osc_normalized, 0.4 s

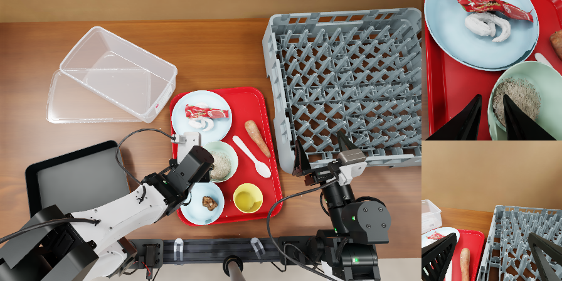R 240 -219 222, 98 18 1, 18 -98 2, 94. L 246 59 46, 55 -22 -80, -5 -97 23, 30. Camera 65 29 789, 30 -1 -95, -2 -100 0

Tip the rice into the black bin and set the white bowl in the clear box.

[0.000, 0.000, 0.000, 0.000, 0.000, 0.000, -1.00, 0.000, -0.001, -0.002, 0.000, 0.000, 0.000, 0.37]
